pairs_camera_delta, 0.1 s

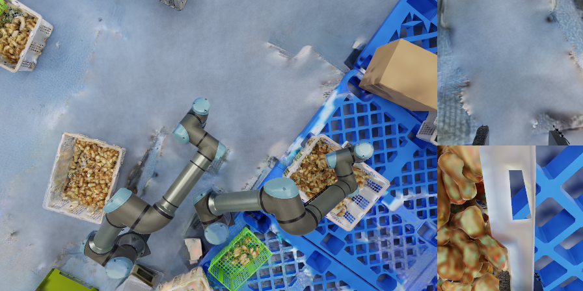R 730 70 1479, 34 16 93, 63 -77 -10, 16. L -124 -50 1408, -18 35 92, -81 -58 7, 48. Camera 1749, 1 13 -99

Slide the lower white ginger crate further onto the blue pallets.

R: position x=+7 y=-7 z=-8 rotation rx=+0.3 ry=+0.9 rz=+0.1 grip=-16 | L: position x=+0 y=+0 z=+0 grip=-1
